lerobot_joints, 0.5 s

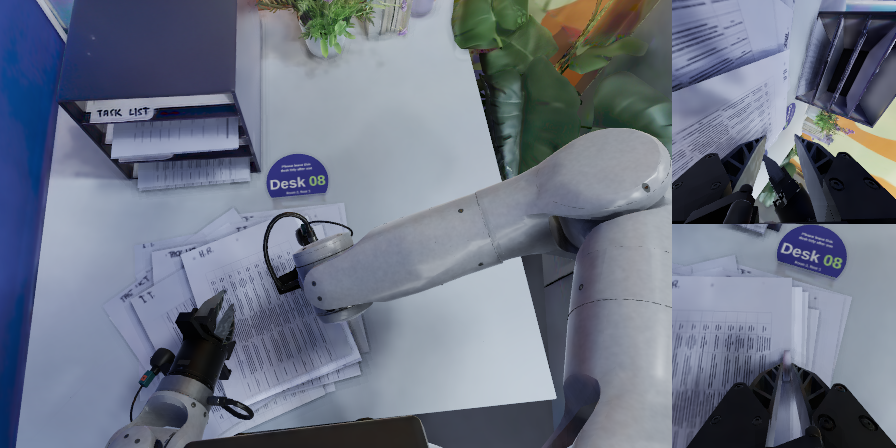R joints -13 -65 -29 -112 131 1 -61, 323 1 48, 33 10 -94, 30 -95 0, 8. L joints 146 -54 -78 -130 -125 -14 0, 265 138 101, 84 -28 -47, 53 18 83, 34. Camera 95 -14 853, 35 -4 -93, -10 -99 0
{"right_j1.pos": -13.0, "right_j2.pos": -64.8, "right_j3.pos": -29.2, "right_j4.pos": -111.7, "right_j5.pos": 130.7, "right_j6.pos": 0.9, "right_j7.pos": -61.2, "right_grip.pos": 10, "left_j1.pos": 145.9, "left_j2.pos": -54.2, "left_j3.pos": -78.2, "left_j4.pos": -129.7, "left_j5.pos": -124.9, "left_j6.pos": -13.8, "left_j7.pos": 0.4, "left_grip.pos": 41}

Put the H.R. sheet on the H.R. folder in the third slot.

{"right_j1.pos": -13.0, "right_j2.pos": -64.8, "right_j3.pos": -29.2, "right_j4.pos": -111.7, "right_j5.pos": 130.7, "right_j6.pos": 0.9, "right_j7.pos": -61.2, "right_grip.pos": 0, "left_j1.pos": 154.7, "left_j2.pos": -58.0, "left_j3.pos": -72.3, "left_j4.pos": -128.9, "left_j5.pos": -122.4, "left_j6.pos": -12.2, "left_j7.pos": -10.7, "left_grip.pos": 42}
